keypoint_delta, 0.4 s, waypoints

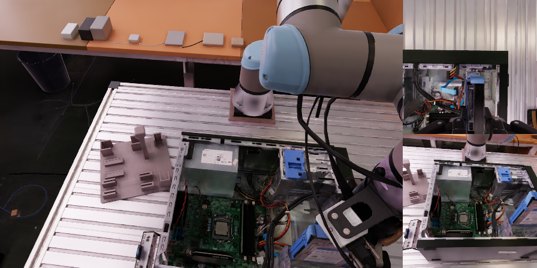R 239 470 149, 0 100 0, -11 0 -99, 27. Camera 756, 0 79 62, 100 0 0

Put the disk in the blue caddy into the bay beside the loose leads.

R500560502496501472504501526
